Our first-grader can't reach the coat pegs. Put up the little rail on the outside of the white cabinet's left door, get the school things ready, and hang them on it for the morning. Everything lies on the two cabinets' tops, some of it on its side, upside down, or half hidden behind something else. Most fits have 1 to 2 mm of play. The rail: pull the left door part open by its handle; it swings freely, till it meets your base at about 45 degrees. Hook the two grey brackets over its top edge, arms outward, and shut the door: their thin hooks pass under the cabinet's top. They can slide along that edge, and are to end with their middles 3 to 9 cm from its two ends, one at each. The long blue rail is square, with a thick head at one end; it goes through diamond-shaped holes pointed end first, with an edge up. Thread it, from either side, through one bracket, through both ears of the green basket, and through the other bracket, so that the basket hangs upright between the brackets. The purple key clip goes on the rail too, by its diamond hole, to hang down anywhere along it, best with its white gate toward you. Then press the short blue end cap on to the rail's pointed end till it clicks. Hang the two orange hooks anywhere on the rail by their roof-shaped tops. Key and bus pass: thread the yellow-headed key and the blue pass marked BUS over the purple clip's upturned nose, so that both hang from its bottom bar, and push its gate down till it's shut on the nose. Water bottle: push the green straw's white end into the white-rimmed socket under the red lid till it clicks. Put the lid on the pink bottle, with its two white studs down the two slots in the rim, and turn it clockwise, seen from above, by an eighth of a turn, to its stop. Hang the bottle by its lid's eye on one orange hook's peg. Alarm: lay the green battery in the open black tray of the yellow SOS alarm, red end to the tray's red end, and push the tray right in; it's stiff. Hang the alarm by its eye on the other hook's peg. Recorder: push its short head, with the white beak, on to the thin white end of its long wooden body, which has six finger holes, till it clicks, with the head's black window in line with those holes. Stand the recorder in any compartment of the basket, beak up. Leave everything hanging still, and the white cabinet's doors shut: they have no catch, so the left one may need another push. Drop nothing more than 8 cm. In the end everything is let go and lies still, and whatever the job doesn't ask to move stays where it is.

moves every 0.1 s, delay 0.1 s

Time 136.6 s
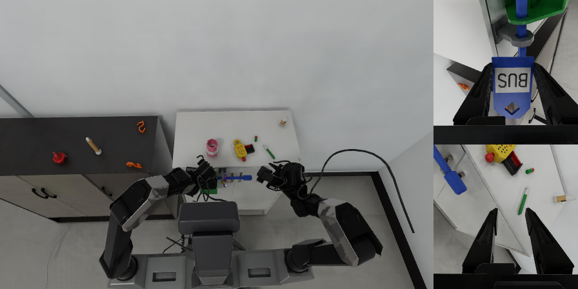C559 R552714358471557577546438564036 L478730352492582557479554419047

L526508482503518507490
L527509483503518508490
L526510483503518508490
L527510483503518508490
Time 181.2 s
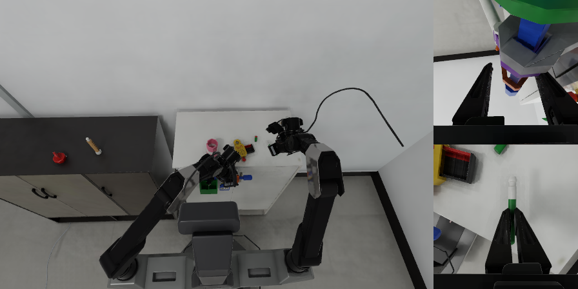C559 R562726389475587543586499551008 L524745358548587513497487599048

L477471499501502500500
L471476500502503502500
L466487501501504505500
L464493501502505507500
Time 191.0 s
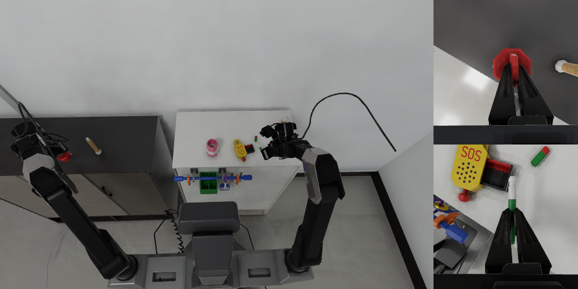C559 R546724383457579544581511558008 L342716373484590541583490555006

R465497485502493510493 L539494494500509492495
R466497486502493509493 L538494494500508493495
R466497486502493509493 L539494493500509493495
R466498486501493509493 L539493493500509493495
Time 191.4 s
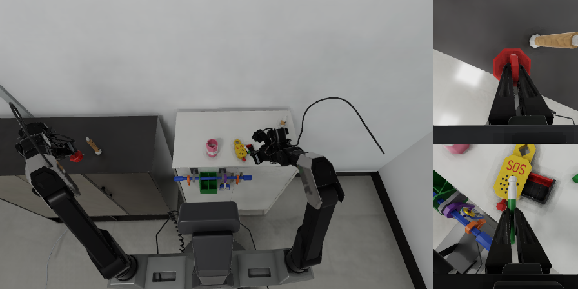C559 R534723378445572542574519564008 L354714372496590543587482546006

R466499486501493509493 L538493494501509493495
R466500486500492509493 L538493494501509493495
R466500486500491509493 L538494493501509493495
R466499487500492509493 L539494493501510493495
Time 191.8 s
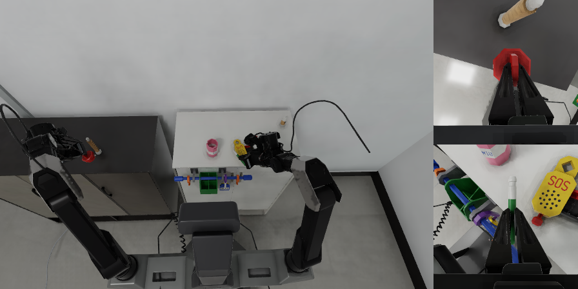C559 R520721372430563535563529572008 L370711370512589544590471534006

R466501486499492509493 L539494493501510493495
R465502485499491509493 L538494493501510493495
R466502485499491509493 L538493493501510493495
R466502485499491509493 L538494493501510493495
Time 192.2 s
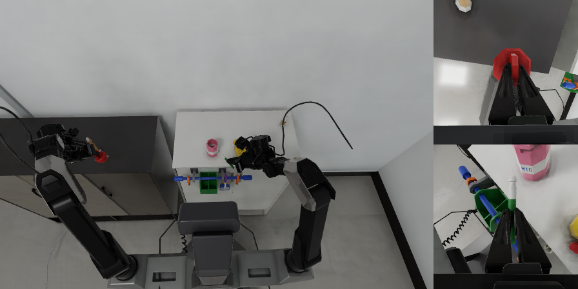C559 R507720366419553526550537579008 L385709369526586544590462521006

R466502486499490508493 L539494493501510493495
R466502486499490508493 L539494493501510493495
R466502487499490508493 L539493493501511493495
R465501487500490509493 L538494492501511493495
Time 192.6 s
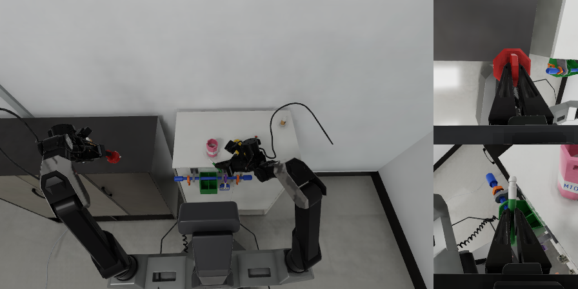C559 R494719361411542514534543584008 L399706367540582541588453508006

R465502487499490508493 L538494492501511493495
R466502486499489508493 L538494492502511493495
R466502487500489508493 L538494492502511493495
R466502487500490508493 L538494492501512493495
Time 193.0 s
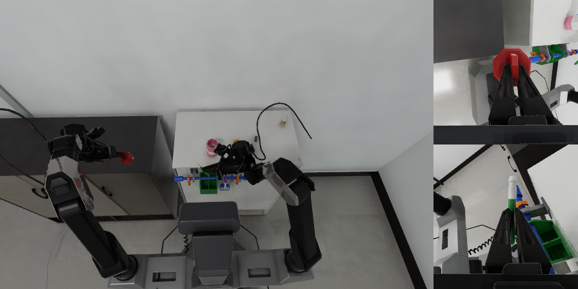C559 R483717356405532503518546587008 L412704365552577537584445496006

R465503486500489508493 L538493493502512493495
R465503486501489509493 L538493493501512492495
R467499492500491507493 L538494493501512493495
R470496497500493504493 L537495493501512493495
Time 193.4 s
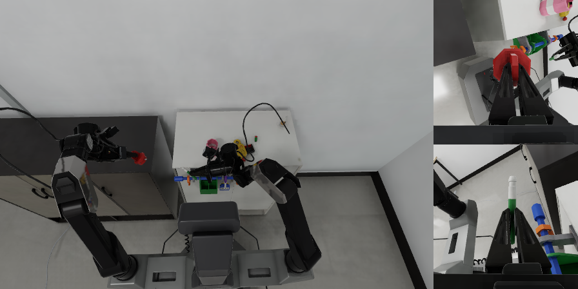C559 R470716351403521490501547588008 L426701364564570530576438482006

R482496500500496502493 L537495493501513492495
R493499500 L537495493501512492495
R499502500 L523498496500508496495
R500503500 L521498496500507496495
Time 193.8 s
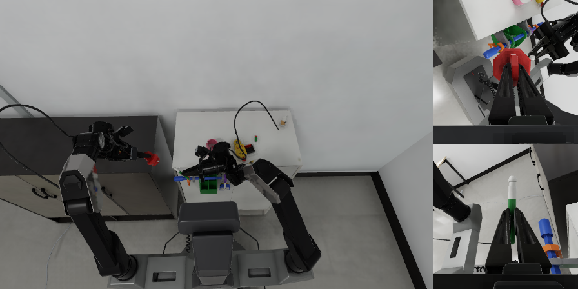C559 R466714351403519487497546589008 L439699362575563521566432469006

R500502500 L521497496501507495495
L523497495501507496495
L515499497500505498495
L512501497500504498495
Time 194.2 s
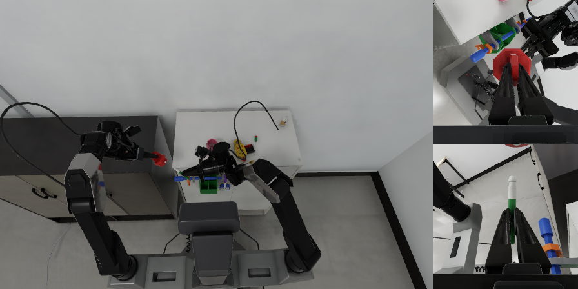C559 R466715351403519487497546589008 L445698361579560516561429464006

L511503497500503498495
L512503495500503498495
L510503495
L509502496500502498495
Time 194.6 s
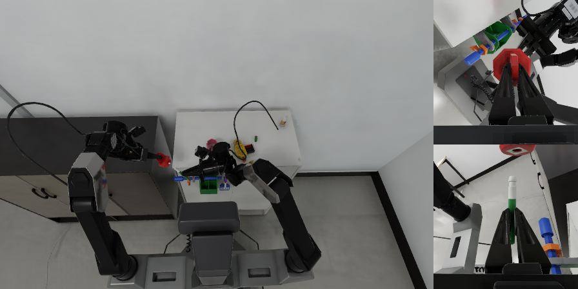C559 R466715351403519486497546589008 L449700360580558514559428463006

L509501496
L509501496
L507501496500502499495
L504500497
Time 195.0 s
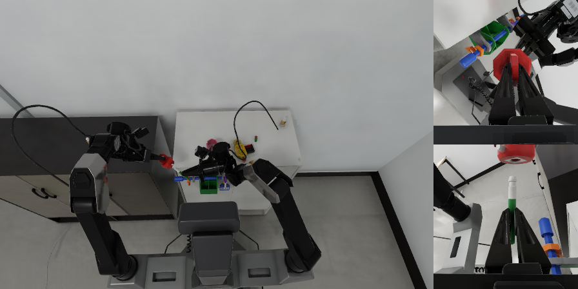C559 R466715351403519486497546589008 L451700359581557513557427461006

L502500498
L502500498
L502500498
L502500499
hold
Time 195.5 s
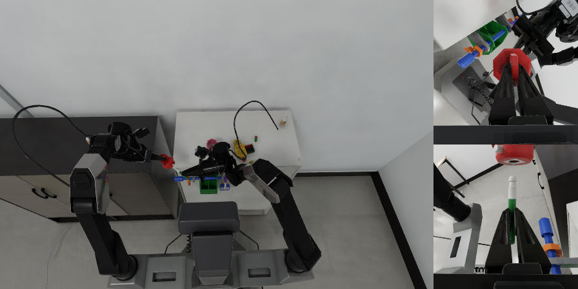C559 R466715351403519486497546589008 L452700359581557512557427461006

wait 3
R498498501 L499501499501499498495
R496496502 L497501499502499497495
R495495503 L496501499502498497495
R494495502 L495500500503498497495
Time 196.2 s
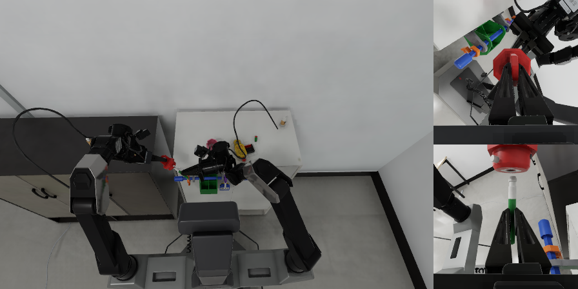C559 R465713351403519486497546588008 L452700358584553513554426460006

R496498501 L496500500502499498495
R498500500 L497500501
L498500501
L498500501
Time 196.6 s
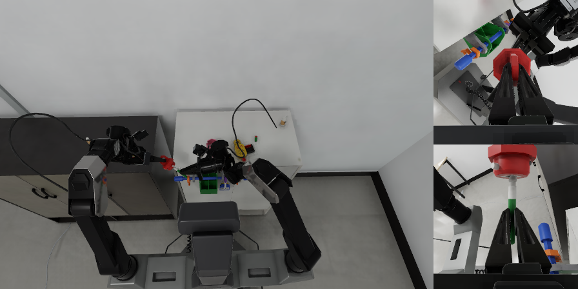C559 R464713352403519486496547588008 L451700358584552514553426460006

L498500501
L498500501
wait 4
L501500500
L503499500
L502499500
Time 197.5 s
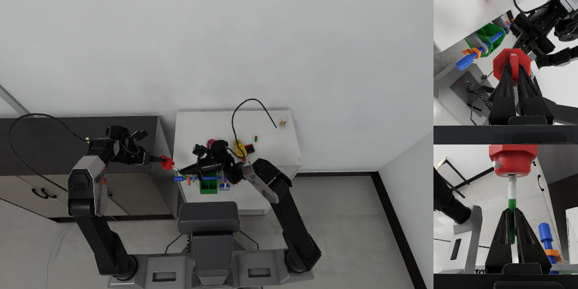C559 R464713351403519486497546588008 L451701359584552515553426459006

hold
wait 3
L500500500500500499495
hold
hold
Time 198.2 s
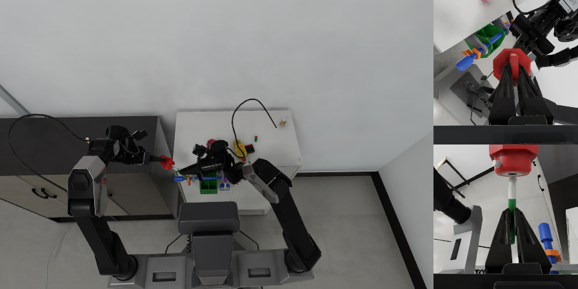C559 R464713351403519486497547588008 L451700359584552515553425459006

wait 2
R499498501
R498498501
R496496502
R495495502
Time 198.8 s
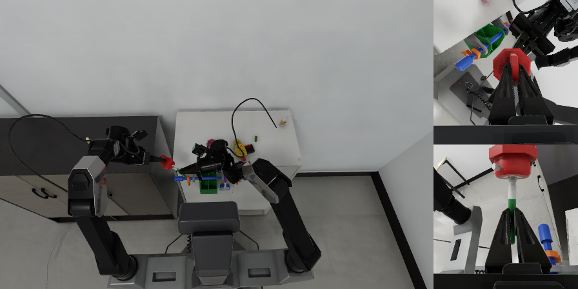C559 R463712352403519486497546589008 L451700358585551515552425459006

R493494503
R493493504
R492492504
R492493504
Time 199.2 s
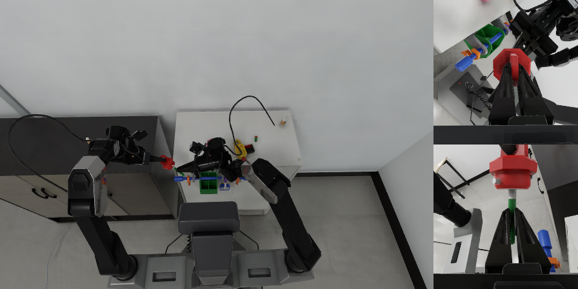C559 R461710353403519486497547588008 L451700359585551515552425459006

R492492504
R492491504
R495494503
R497496501
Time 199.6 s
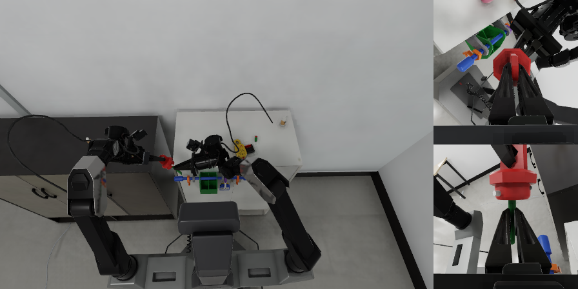C559 R459709354403520486497548588008 L450700359584551516553426459006

R498496500 L502500499
R498495500 L502500499
R498496500 L502500499
R498496500 L502499499
R498496500 L502499499
R498497500 L502500499
